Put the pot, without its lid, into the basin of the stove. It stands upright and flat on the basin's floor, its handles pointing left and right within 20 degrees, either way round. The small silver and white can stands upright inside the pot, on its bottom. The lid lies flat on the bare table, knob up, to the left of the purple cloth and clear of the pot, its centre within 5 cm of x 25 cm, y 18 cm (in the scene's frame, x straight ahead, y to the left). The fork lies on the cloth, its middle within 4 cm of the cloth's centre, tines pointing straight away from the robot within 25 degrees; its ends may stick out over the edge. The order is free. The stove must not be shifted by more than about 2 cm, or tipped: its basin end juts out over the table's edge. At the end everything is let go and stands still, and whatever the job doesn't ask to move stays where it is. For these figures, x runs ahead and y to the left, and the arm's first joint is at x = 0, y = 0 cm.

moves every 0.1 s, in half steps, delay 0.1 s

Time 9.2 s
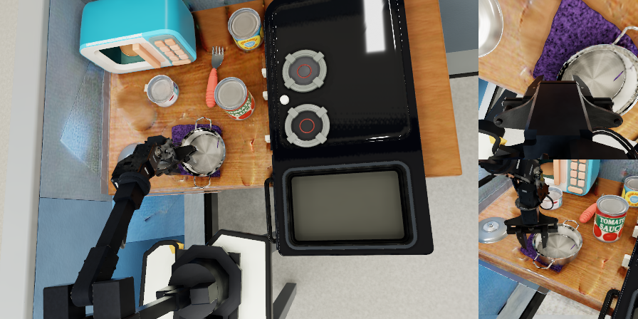C573 R428677277501600503413502450020

R500500500500498500480
R500500500500498500490
R500500500500498500490
R500500500500500500490
R498470504
R498442508
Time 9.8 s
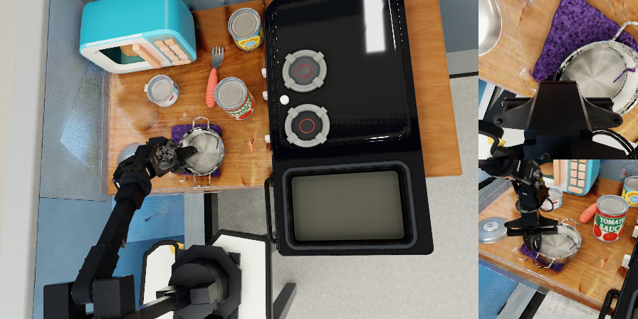C573 R428677277501600501413501450010

R499438506
R499438515509500500490
R500462509506500501490
R499480511506500501490
R500488509
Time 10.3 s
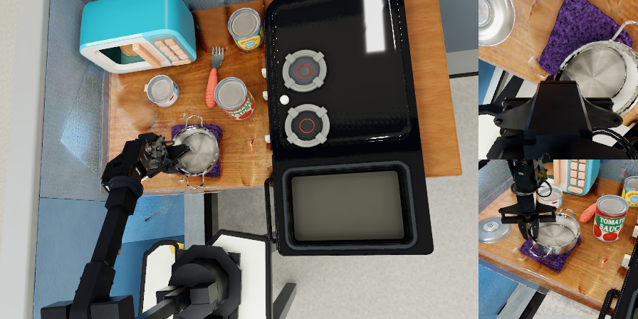C573 R427669276500600499414500449010

R500488509
R500490509
R500490509
R500492504
R500494504
hold
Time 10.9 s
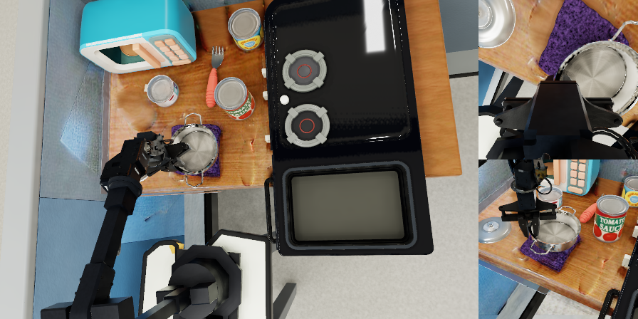C573 R427667277500600501414501449010

hold
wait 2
R514482499
R530462498
R563460492503520499490
R590472484503540499490
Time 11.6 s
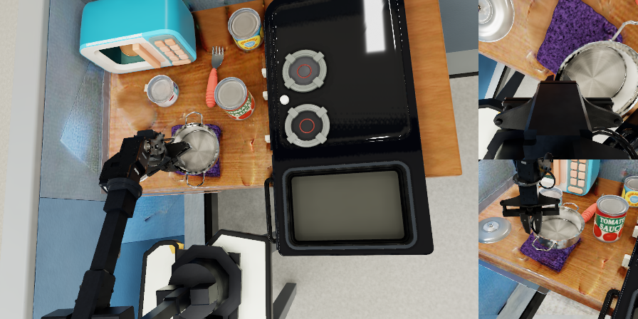C573 R432662276500600501412500453010

R601484476500564500490
R602494475498584499490
R612502471498590499490
R626506467497586501490
R635506463497584501490
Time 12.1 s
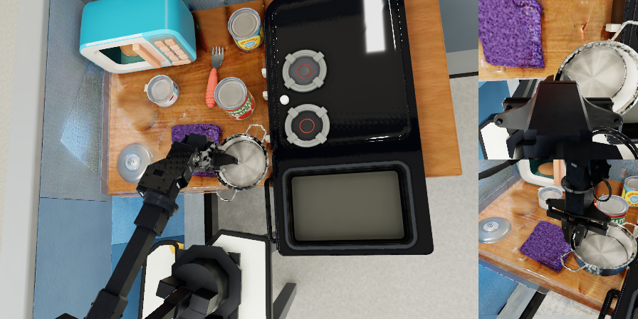C573 R459658271501600503401501516010

R639508465497584501490
R631508470497588501490
R627512470497592501490
R612522471499578502490
R604530474500566500490
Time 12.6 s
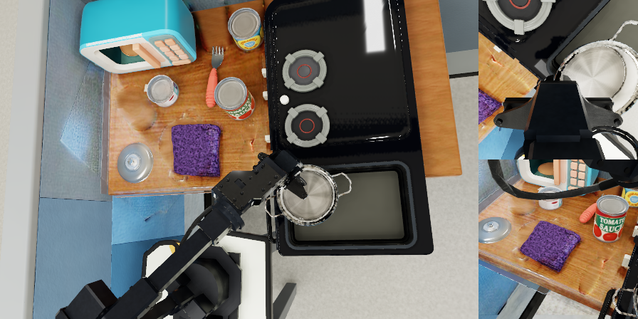C573 R490659264502600501438500579010

R575556478497538501490
R551580484497512501490
R522578489
R505564491
R497544494
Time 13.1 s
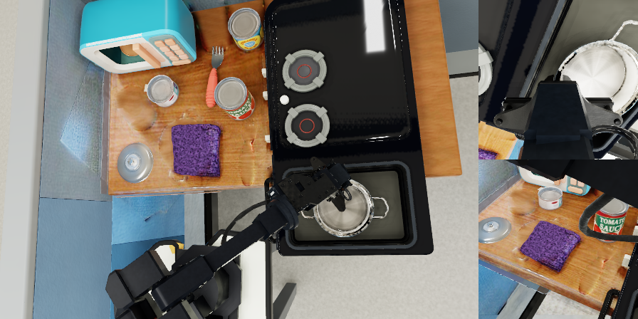C573 R502673263503600501454500589010

R495530493
R495520493498498504514
R494514494498498504513
R497510494497500501510
R497510494
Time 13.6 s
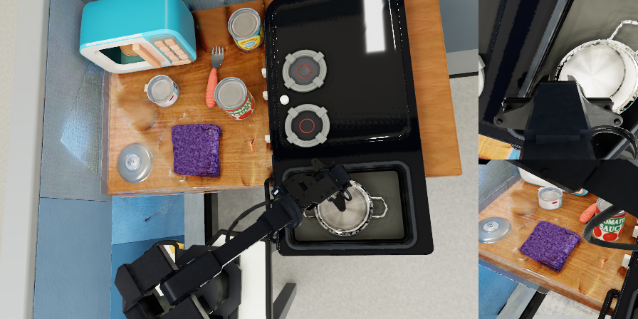C573 R502675263503600501453500588022

R497510494
R495510493
R496508495
R497504496
hold
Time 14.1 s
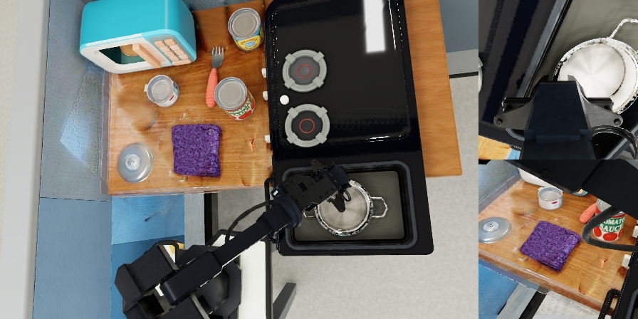C573 R502676262503600501453501588022

hold
hold
hold
R504476502
R506450506
R497412510
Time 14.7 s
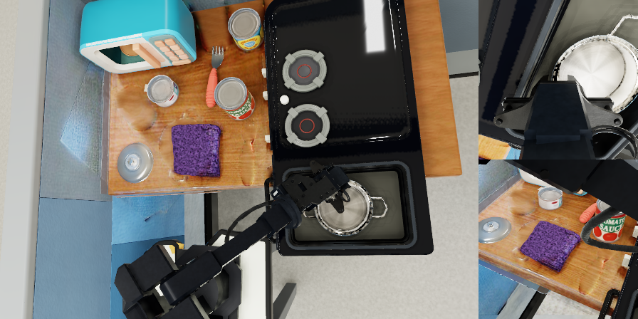C573 R500674261500600498453501588022

R489378517
R461394547506482494500
R437422576505462496500
R416460596503452499508
R409480604504452497508
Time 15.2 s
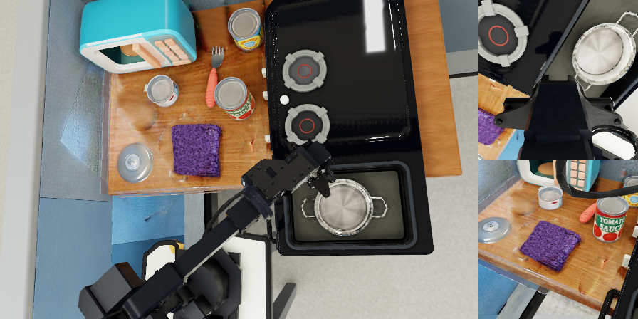C573 R491654272502600499439502579026

R401490606503452499508
R399494605502454501500
R400498603500454500506
R398498602499454502505
R396498603499452502507
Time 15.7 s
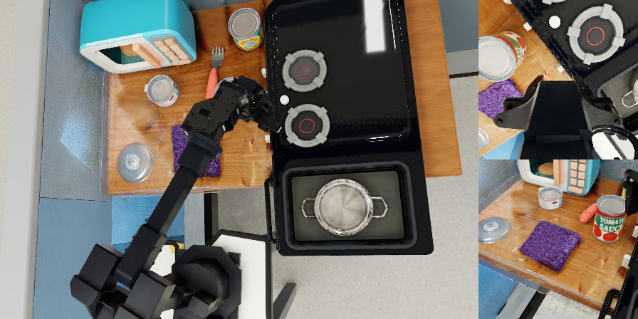C573 R469652296504600501414502551037

R397500601501454503500
R395504601501450503507
R396506599499446502505
R412542580499458502500
R432578559499474502500
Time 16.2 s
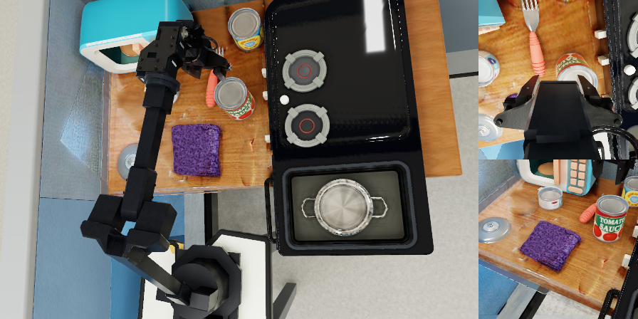C573 R447654319503600502401503514046

R463590528499488502500
R485584508499494502500
R496560495
R496540495
R495524497
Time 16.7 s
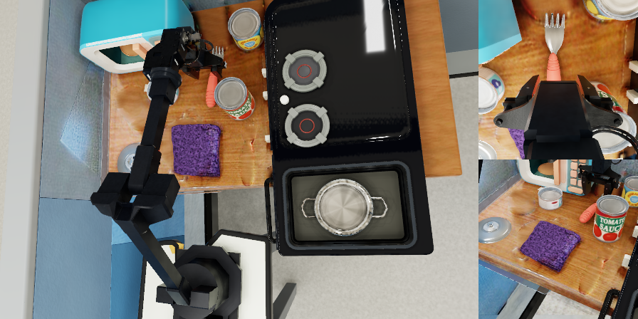C573 R444671323503600503400503509046

R491508500
R493502501
R493502501
R493502501
R493502501
R496502500
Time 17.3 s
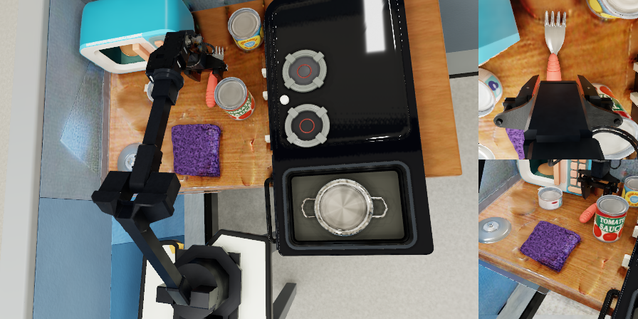C573 R444672323502600502400502509046

hold
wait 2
R496522500
R493542501
R493550496
R496546495
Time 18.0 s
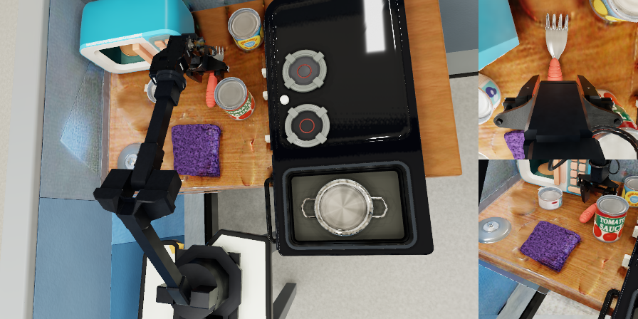C573 R443678324502600503400502509046

R497526496497500501460
R497510496498500499460
R499502497500500500468
R499502497500500500480
R498502499500500500480
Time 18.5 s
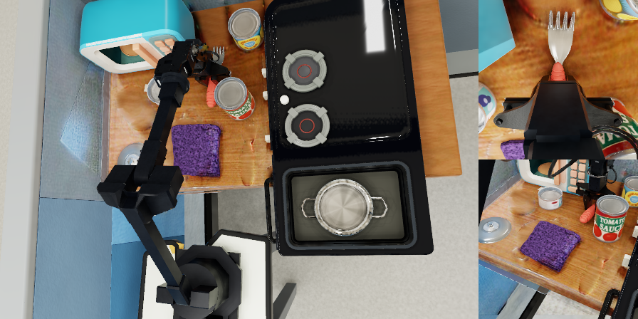C573 R443681324502600503400502509021

R499502497500500500480
R498476504
R499452506
R502446505
R501448507
